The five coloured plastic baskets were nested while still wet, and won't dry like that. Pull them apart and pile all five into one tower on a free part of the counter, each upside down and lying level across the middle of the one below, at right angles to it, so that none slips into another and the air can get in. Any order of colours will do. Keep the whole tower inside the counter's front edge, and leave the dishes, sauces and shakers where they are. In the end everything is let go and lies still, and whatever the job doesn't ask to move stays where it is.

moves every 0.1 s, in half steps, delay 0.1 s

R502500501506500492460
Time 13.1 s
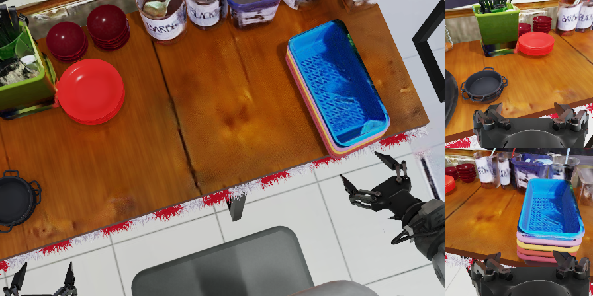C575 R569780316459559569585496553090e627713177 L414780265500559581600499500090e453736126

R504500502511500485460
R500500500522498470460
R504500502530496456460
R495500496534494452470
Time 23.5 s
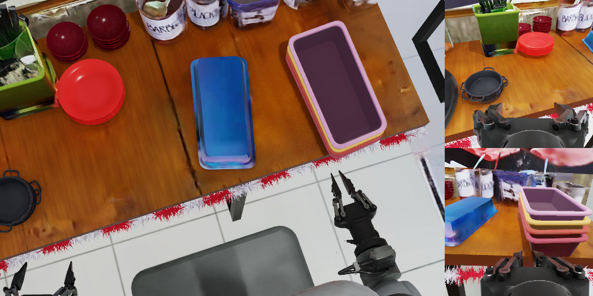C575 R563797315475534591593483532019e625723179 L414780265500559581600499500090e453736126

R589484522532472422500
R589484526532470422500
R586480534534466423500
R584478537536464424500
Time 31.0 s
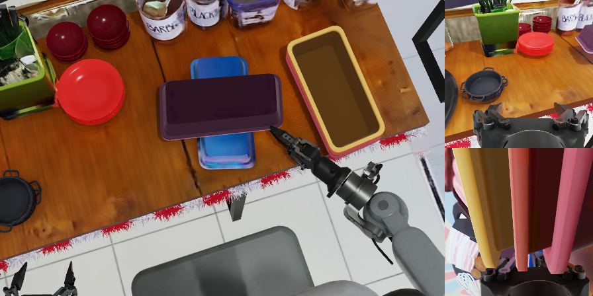C575 R528792340422501563503600502018e622754214 L414780265500559581600499500090e453736126

R545460452526522455500
R543452458537528436500
R536444457541524431500
R537452460539522427500e496442420
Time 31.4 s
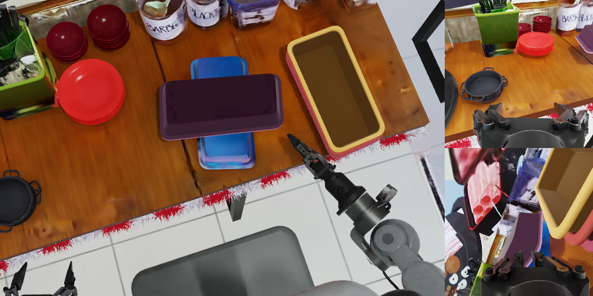C575 R537784333437512577542588521018e626743198 L414780265500559581600499500090e453736126

R541462466536518424500e494448434
R543464471535516426500
R546472475531514424500
R542480475529514423500
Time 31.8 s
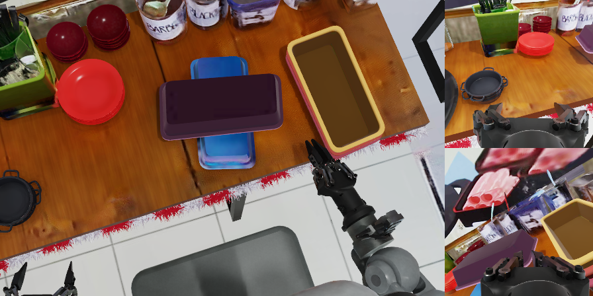C575 R546777327458519588585541532018e625733186 L414780265500559581600499500090e453736126

R541484477528512421500
R543492477524510421500
R543498477520510419500
R542504479519510417500
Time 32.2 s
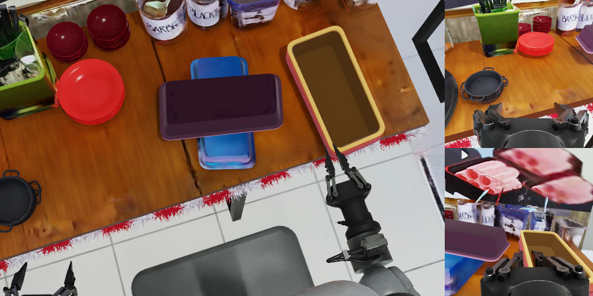C575 R555775324478519596593476527018e622729180 L414780265500559581600499500090e453736126

R539510482517510416500
R540518483516510415500e468516479
R535526485516510415500e462528483
R537534486515514417500
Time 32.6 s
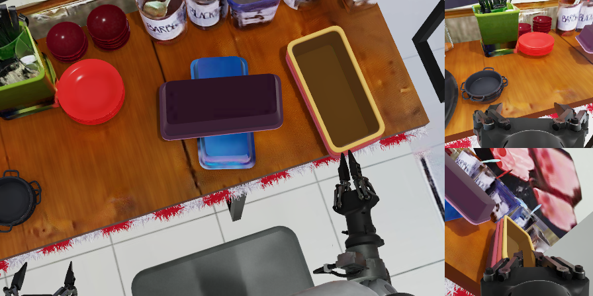C575 R564778321496514599559421514018e618730176 L414780265500559581600499500090e453736126

R525544489513514421500
R515550491512514422500
R503542497507512449500e430554486
R495532502505506474500e422542474
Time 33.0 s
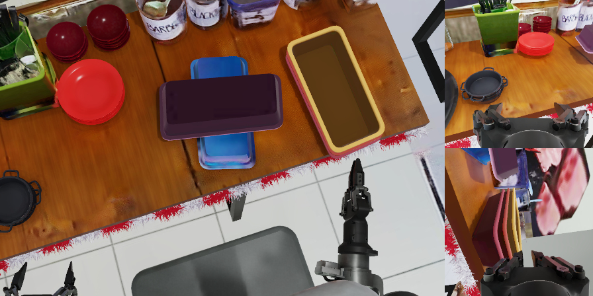C575 R570786319510502599506400501018e611739177 L414780265500559581600499500090e453736126

R504516500502506490500
R504510500
hold
hold
